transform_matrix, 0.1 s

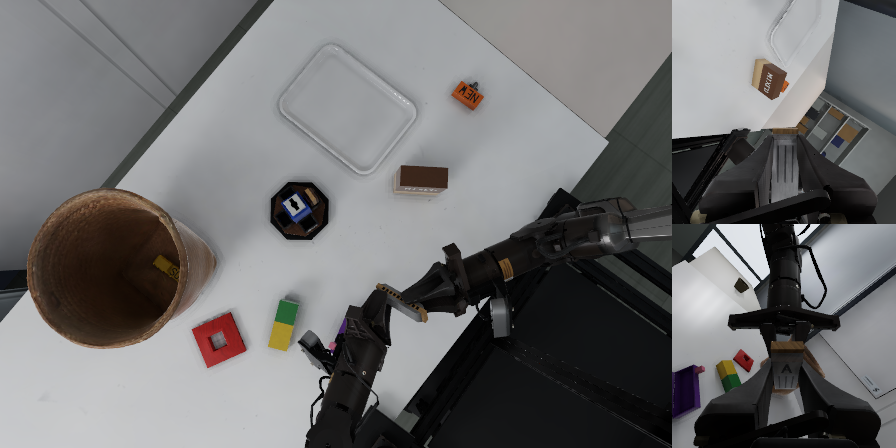R 200 23 271, 46 89 1, 58 -30 75, 26. L 238 54 256, 22 -84 -50, 57 -31 76, 26. Camera 335 44 938, 5 -6 -100, -77 -64 0
right matrix: -0.672 0.582 0.457 0.200 0.341 -0.305 0.889 0.023 0.657 0.754 0.006 0.271; gripper: 0.026
left matrix: 0.791 0.573 0.217 0.238 0.452 -0.306 -0.838 0.054 -0.413 0.761 -0.500 0.256; gripper: 0.026

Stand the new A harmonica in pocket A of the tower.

right matrix: -0.668 0.587 0.457 0.200 0.337 -0.309 0.889 0.023 0.664 0.748 0.008 0.271; gripper: 0.000
left matrix: 0.785 0.582 0.212 0.238 0.452 -0.305 -0.838 0.054 -0.424 0.754 -0.503 0.256; gripper: 0.041
